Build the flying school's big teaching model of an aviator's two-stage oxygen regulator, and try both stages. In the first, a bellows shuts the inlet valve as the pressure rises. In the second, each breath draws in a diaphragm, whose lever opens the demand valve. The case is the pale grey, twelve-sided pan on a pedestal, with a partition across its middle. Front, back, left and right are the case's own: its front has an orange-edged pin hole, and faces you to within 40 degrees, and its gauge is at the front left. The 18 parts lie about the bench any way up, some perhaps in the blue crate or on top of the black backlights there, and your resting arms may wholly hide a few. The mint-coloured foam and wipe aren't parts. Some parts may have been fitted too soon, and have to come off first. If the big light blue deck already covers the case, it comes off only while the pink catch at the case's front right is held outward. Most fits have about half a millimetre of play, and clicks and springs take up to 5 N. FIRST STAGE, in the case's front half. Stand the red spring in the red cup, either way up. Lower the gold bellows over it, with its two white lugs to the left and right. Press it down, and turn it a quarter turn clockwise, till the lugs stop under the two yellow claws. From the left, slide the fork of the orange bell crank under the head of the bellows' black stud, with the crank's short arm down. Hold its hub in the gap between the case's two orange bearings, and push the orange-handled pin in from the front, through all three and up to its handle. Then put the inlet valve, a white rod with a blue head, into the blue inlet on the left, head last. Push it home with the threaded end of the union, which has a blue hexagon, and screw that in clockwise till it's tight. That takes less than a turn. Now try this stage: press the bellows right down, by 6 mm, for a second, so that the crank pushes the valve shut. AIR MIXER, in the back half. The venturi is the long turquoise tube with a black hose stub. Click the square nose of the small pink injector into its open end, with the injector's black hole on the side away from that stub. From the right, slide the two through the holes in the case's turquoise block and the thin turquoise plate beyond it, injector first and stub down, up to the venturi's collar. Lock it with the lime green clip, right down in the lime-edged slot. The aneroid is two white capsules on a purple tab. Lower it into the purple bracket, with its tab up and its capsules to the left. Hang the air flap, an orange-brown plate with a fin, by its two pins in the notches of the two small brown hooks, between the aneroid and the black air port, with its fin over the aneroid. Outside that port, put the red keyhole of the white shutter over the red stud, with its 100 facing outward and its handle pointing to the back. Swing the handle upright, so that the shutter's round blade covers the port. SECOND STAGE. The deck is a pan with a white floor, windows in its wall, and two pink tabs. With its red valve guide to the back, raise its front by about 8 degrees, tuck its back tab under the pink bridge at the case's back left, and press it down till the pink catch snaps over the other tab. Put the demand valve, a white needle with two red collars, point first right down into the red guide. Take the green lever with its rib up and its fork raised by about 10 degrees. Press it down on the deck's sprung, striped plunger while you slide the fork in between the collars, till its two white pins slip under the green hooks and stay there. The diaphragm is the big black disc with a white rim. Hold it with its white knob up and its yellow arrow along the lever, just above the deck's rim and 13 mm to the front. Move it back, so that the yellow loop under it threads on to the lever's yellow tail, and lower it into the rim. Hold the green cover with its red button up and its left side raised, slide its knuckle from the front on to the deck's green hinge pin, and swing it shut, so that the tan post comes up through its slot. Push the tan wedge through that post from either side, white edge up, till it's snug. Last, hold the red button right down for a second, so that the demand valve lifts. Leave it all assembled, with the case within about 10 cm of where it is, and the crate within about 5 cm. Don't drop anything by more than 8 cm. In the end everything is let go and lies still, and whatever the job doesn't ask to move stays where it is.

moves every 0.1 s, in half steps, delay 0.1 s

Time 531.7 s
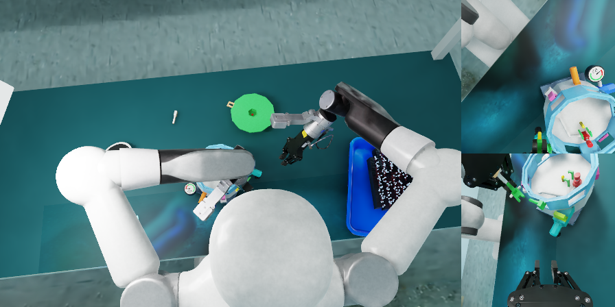C569 R537771346448577464485534593020e611690308 L500767326505600507424499565007e424678307

L444498543504472496494e459486472
L450498540504476496494
L450504540504474496494
L448508544506472496494
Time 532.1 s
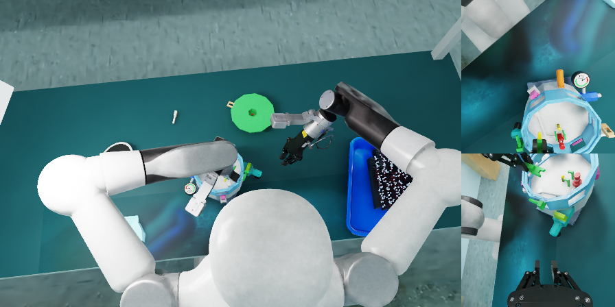C569 R537771346448577464485534593020e611690308 L490766334506599511413500550007e416677303

L454508536504476498494
L475524521500488498494
L489538512
L494540506500496500494
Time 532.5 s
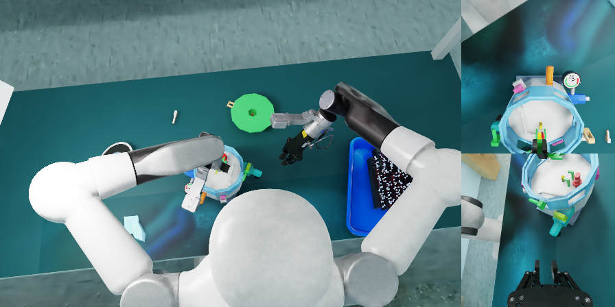C569 R537771346448577464485534593020e611690308 L483770341506599514408500539007e412680301

L496532506
L500526502
L500522502
L500518502
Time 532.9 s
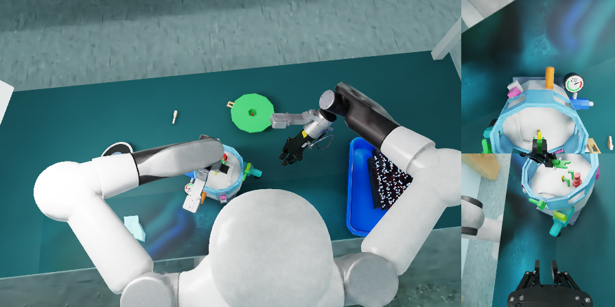C569 R537771346448577464485534593020e611690308 L483775342506599515407500537007e412683302

L500516500
L502516500
L502516502
L500512502
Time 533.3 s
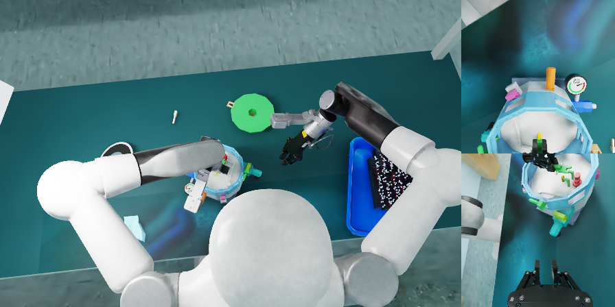C569 R537771346448577464485534593020e611690308 L483778342506599515407500537007e412685303

L500508500
hold
hold
hold
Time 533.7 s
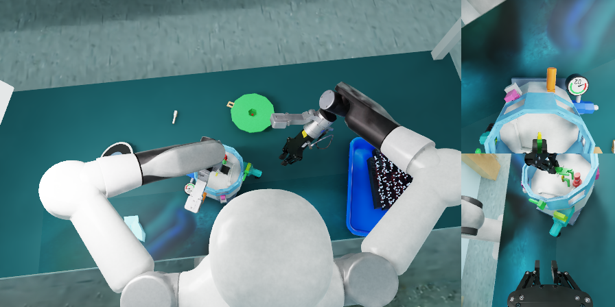C569 R537771346448577464485534593020e611690308 L483780342506599515407500537007e413686303

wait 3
L500506502
L500510502
L500512502
L502512502500498502494
L502514504
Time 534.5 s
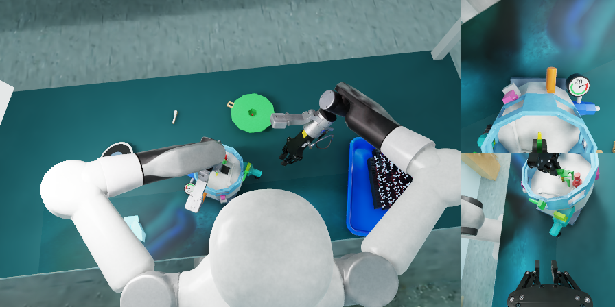C569 R537771346448577464485534593020e611690308 L483782343506599515407500537007e413687304

L502512502
L502508506
L504506508
L504504510
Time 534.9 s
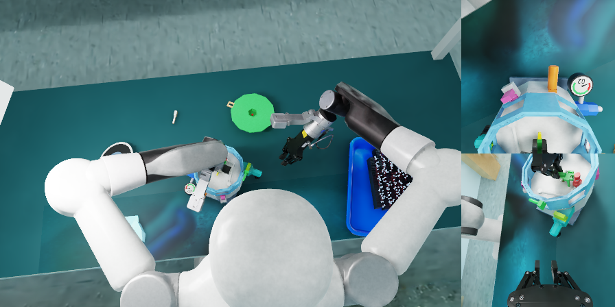C569 R537771346448577464485534593020e611690308 L484783344505599515407499537007e415688305

L505502512
L505498512498500502494
L506494510496500502494
L504494506
